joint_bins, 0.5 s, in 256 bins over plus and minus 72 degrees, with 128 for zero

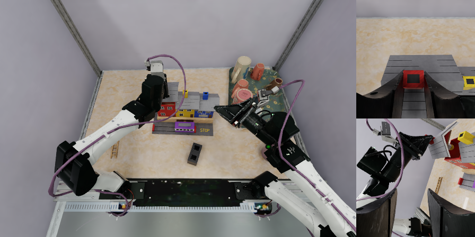R joints 28 38 38 1 -14 64, 229 -108 335, 75 67 3, 30 -30 -91, 42. L joints -36 82 67 -4 -30 -13, 407 116 264, 96 -7 -28, -5 -100 6, 24. Camera -110 21 863, 50 3 -87, 0 -100 -3

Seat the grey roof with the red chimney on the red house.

128 128 128 128 128 128 120 128 128 128 128 128 128 0
